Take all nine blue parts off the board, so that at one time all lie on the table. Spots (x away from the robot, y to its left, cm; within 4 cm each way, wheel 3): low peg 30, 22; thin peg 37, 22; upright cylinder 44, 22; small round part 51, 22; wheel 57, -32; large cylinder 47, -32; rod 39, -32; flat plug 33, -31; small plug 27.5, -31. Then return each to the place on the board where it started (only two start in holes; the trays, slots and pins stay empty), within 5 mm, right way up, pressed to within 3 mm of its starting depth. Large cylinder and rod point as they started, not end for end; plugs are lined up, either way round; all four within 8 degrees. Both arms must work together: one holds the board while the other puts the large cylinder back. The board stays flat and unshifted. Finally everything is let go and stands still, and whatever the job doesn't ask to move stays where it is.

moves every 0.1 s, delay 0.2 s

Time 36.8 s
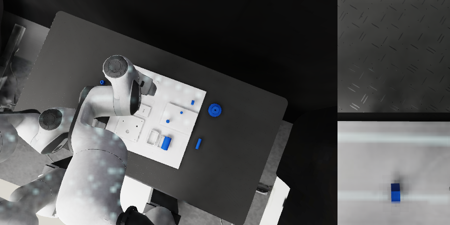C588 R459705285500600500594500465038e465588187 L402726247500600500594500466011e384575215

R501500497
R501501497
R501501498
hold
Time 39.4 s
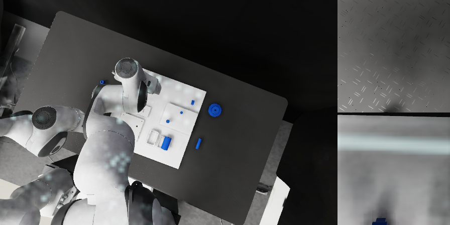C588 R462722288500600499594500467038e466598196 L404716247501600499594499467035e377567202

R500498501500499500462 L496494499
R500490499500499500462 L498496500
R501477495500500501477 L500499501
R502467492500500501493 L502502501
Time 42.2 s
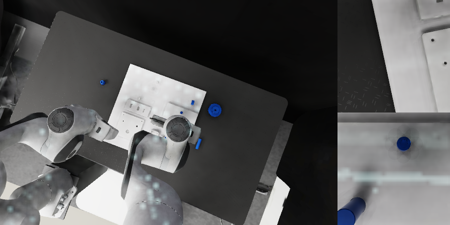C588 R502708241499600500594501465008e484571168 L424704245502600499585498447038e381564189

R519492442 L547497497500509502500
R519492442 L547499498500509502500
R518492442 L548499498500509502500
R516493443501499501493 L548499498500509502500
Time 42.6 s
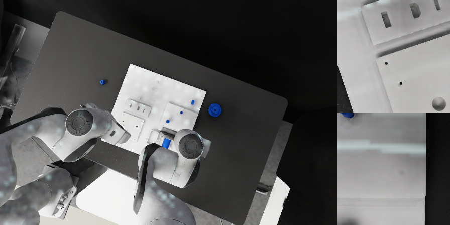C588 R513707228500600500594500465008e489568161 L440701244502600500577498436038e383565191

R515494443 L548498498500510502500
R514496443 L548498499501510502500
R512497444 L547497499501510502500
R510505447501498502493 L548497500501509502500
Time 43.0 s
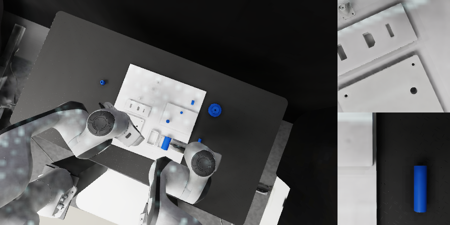C588 R522707216501600499594498465008e493566154 L454701243502600499570498428038e387568197

R507513451501498503493 L548497500501509502500
R504519455501498503493 L548497500502509502500
R499527463 L545497500502509502500
R497532470 L541498501502508502500e515514519
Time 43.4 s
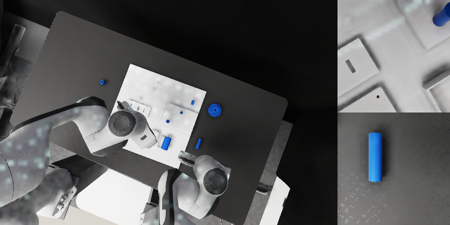C588 R530708204501600501594500465008e496565151 L469700242503600498561497421038e391571203

R495534477497499500493 L534498502502506503500e513513516
R495534481495498499493 L528498502503505503500
R497529485495499500493 L522497503503504502500
R499520489497499500493 L515497502503502502500
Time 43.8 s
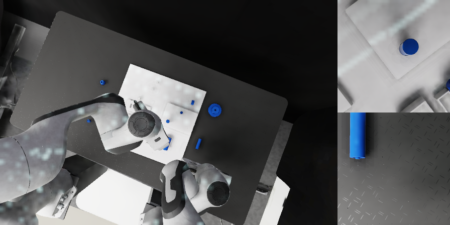C588 R531714198499600504594502465008e495567157 L480700242503600497554496416038e395575208

R499515492 L512496502503502502500
R498512493 L510496502503502502500
R497511494 L510495502504502502500
R496509494 L508495501504502503500
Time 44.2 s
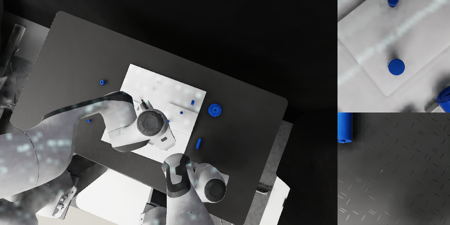C588 R531721196500600501594501466008e499571166 L486700242503600497551496414038e398577211

R497507494 L505496501504501503500
R497504493 L502496502503501503500
R497502493 L500496502504500502500
R497501493 L499496503504500502500
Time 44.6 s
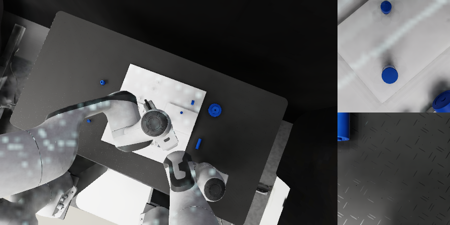C588 R531723196499600502594501466008e501573168 L488700242502600497550496413038e399578211

R497501493 L499496503504500502500
R497501493 L499496502503499502500
R497501494 L500496501
R498500494 L500497500
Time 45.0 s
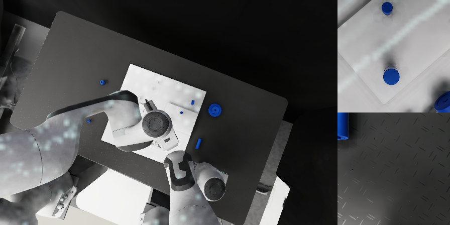C588 R531723196499600501594501466008e502573169 L488700242501600498549498413038e399578212

R498502494 L499498500
R498504495 L498498500
R498507496 L498498501
R499506498 L498498501
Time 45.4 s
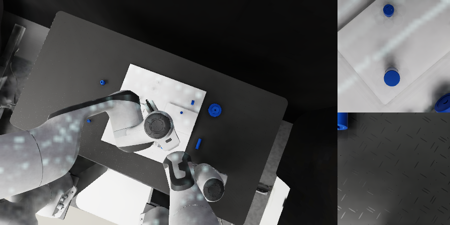C588 R530724194500600500594501466008e502573169 L489699242500600499550499413038e399578211

R500505499e503504505 L498498501
R501502501 L498498500
R501501505 L498498500
R501500508 L498498499
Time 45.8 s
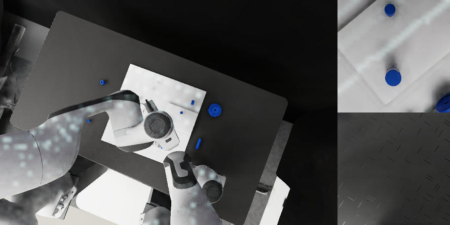C588 R530725192499600500594500466008e504574170 L489699242500600499550499413038e399578211

R501500509 L498499499
R501501507 L498499499
R500501504 L498500499
R500502502 L498501499
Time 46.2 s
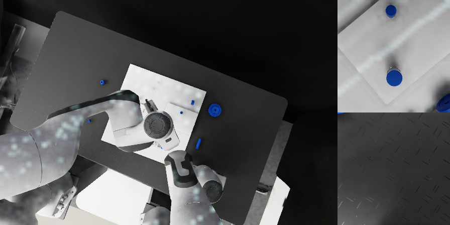C588 R530725193500600500594500466008e504574170 L489699242500600500550500413038e399578211

L498501499
L498501499
hold
hold
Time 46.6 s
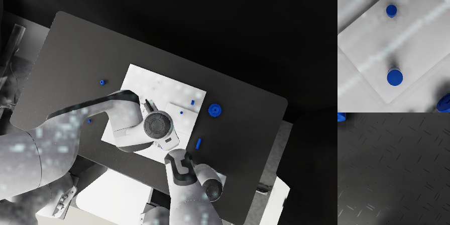C588 R530726194500600500594500466008e504575171 L488699242500600500550500413038e399578211

hold
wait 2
R499499500500500501540 L510511504
R499499500500500501540 L520522509
R500499500500500500537 L521522509
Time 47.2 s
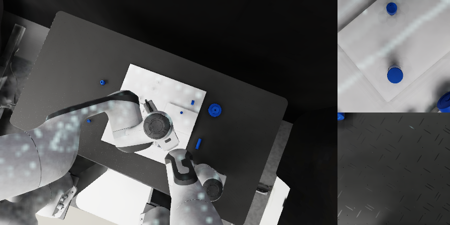C588 R530726194500600500594500466011e504575171 L488699242500600500550500413038e399578211

R500494499500500499515 L525533510
R499491499 L527541511
R498476498 L524551510
R497461499 L521558508
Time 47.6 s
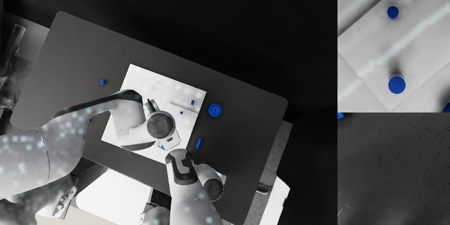C588 R530726193499600500594501466050e503575171 L490702244499600501549502413038e402580212

R494460498 L517549506
R487460495502502501500e479469437 L514539504
R481466493503502503500 L511527503
R479477492503502504500 L510517504
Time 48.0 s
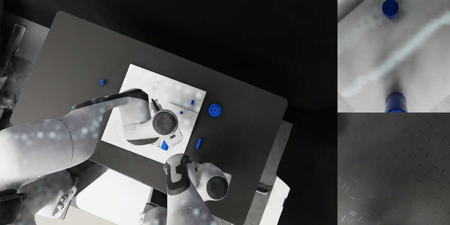C588 R534720195502600498594497467049e497571167 L492714245499600500549501413038e407587218

R481487492503502504500 L510511504
R483493494502501503500 L510509504
R486497495 L510509504
R487498496 L509509503
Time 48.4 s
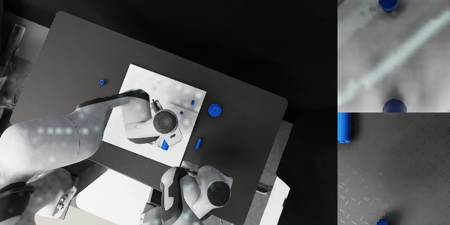C588 R533714194501600499594499466049e495566156 L492718245499600500549500413038e409590219

R488498496 L507509502
R489498497 L504507501
R492497498 L502503501
R496497499 L500499501500500500462
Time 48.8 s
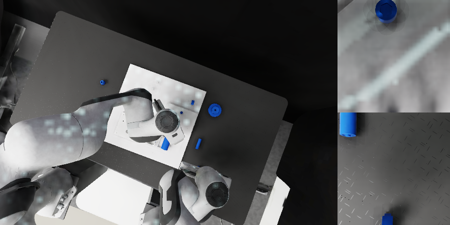C588 R531714193500600499594499467049e495566154 L495719245500600500550500413038e410592221

R499498500 L499497500501501500462
L498496500501501500477
R502500501 L498496499500500500485
R503501500 L498496499500500500485
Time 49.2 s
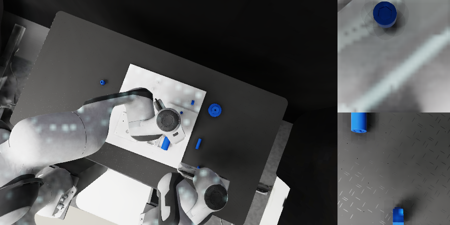C588 R529713193499600500594501466049e495565151 L495721246500600500550499413015e411593222

R503501500 L498496499500500500485
R502501500 L497492498
R502501500 L495488497
R502501500 L495484497
R502501501 L495480497
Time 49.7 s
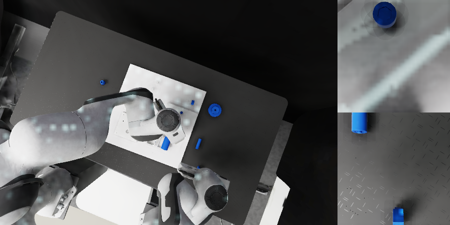C588 R529713193499600500594501466049e496565151 L495721246500600500550500413015e411593221

R502501501 L492472498
R502501501 L489465499
R502501501 L475467504
R502501501 L460473508
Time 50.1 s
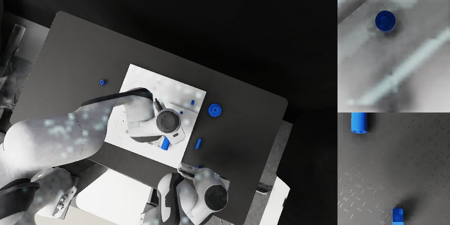C588 R529713193499600500594501466049e496565151 L496717246501600501549501413015e409591220

R502501501 L448481509497500501490
R502501501 L442489510496501501490
R502501501 L442493509496501500490
R502501500 L444496508496501500490
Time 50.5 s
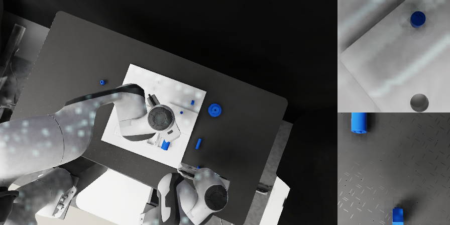C588 R529713193499600500594501466049e496565151 L488710250500600503551502414015e403585218

R501502500 L446497508497501500490
L447497508497502499490
L448496508497502499490
L447496508497501499490
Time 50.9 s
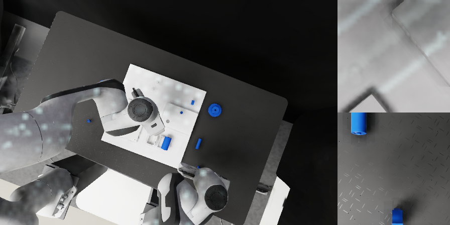C588 R529713193499600501594501466049e496565151 L474710256499600502551502414015e396581218

L447496508
L448496508
L448496508
L448496508
